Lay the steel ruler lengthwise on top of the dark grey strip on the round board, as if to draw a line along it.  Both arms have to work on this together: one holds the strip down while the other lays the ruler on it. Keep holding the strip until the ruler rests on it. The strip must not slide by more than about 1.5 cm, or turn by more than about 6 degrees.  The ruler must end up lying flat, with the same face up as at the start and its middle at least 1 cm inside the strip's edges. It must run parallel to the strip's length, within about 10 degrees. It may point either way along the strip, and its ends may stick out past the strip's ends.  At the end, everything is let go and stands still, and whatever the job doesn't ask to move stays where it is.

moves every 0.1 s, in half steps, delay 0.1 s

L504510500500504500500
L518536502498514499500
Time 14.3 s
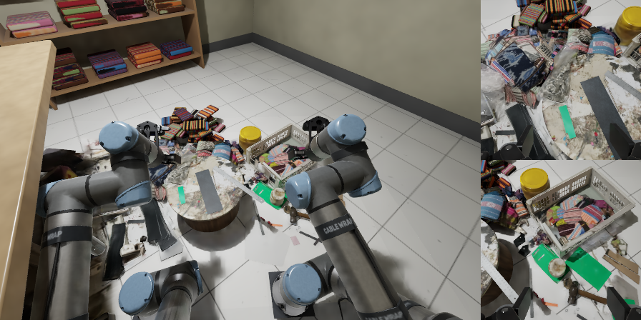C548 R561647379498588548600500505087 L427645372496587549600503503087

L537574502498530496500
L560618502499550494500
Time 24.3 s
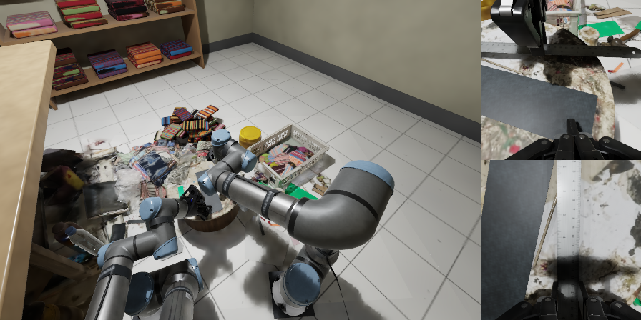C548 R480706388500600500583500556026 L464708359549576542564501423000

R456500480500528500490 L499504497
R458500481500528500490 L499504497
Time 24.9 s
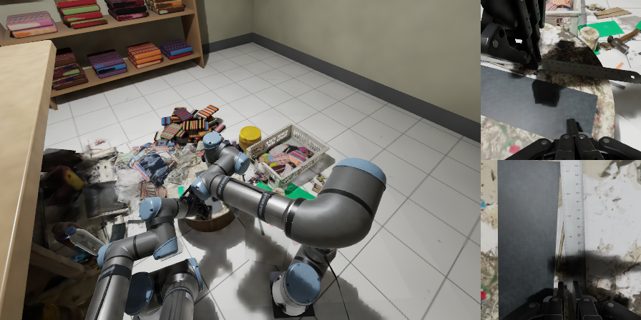C548 R473707384500600500591500541011 L464708359549576542564501423000

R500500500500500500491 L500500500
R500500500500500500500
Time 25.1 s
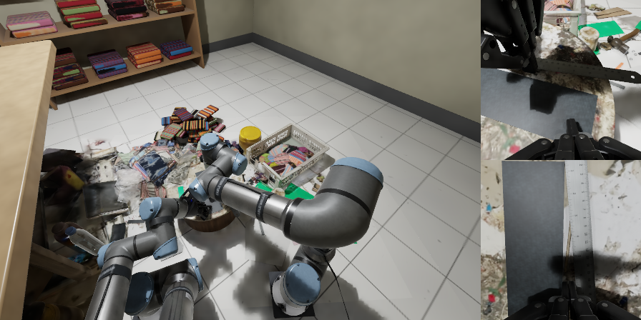C548 R470707383500600500593500538002 L464708359549576542564501423000

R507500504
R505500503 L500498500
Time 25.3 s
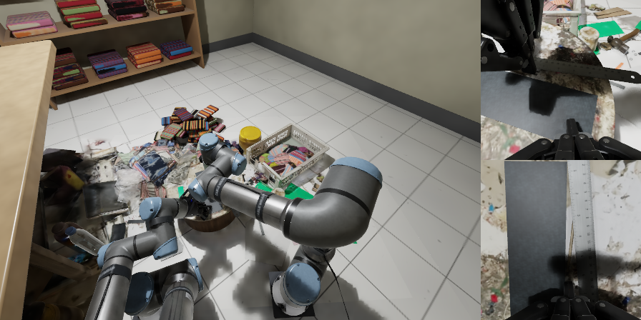C548 R470707383500600500593500538000 L464708359549576541564501423000

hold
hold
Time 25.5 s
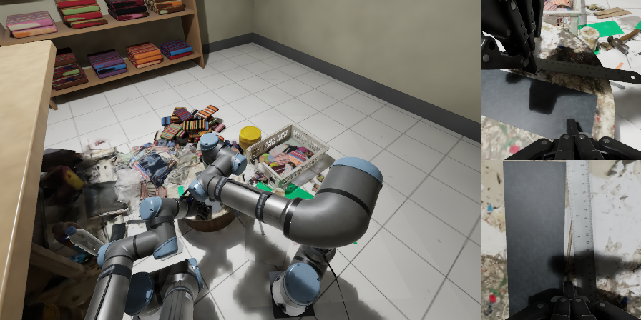C548 R470707384500600500592500538000 L464708359549577541564501423000

hold
R509500494500498500537 L498500499
R516502489500496500537 L500502500
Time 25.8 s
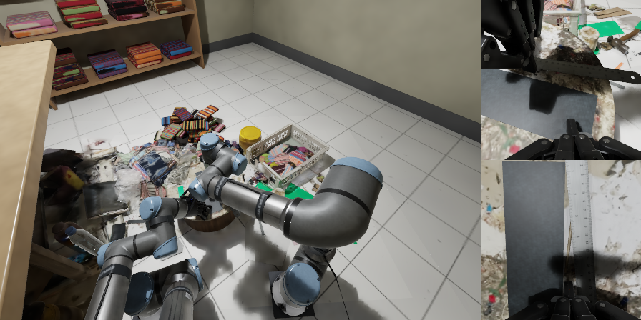C548 R471707384500600500592500538000 L464708359549577541564500423000

R525502483500494500537
R529504480500492500537 L500502500
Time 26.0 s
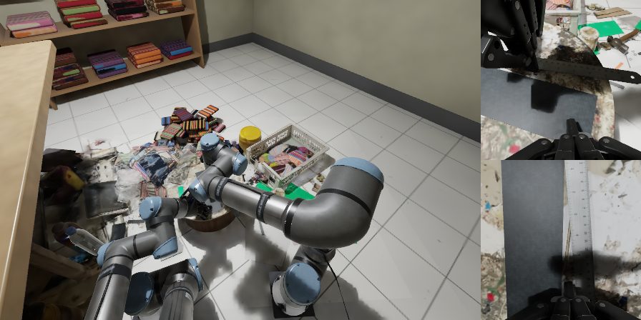C548 R471707383500600499592500539006 L464708359549577541564500423000

R522502483500494500526
R521502485502494501511 L500502500
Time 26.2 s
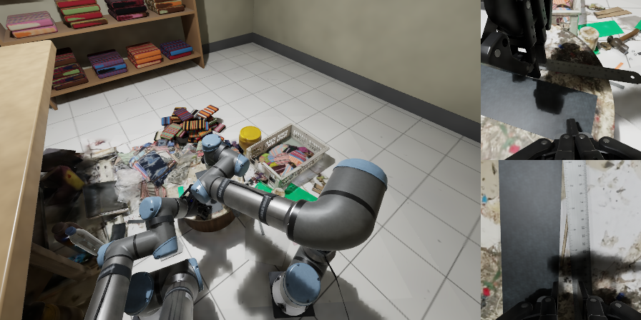C548 R473707382501600499592500540031 L464708359549577541564500423000

R521502485502494501500
R517502487 L500504500
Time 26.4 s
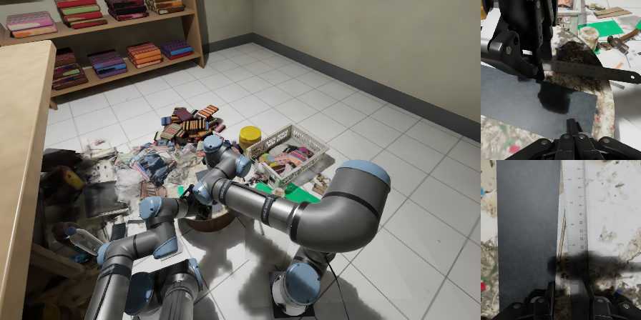C548 R474707381501600499591500541037 L464708359549577541564500423000

R518502486500494500500
R517502487
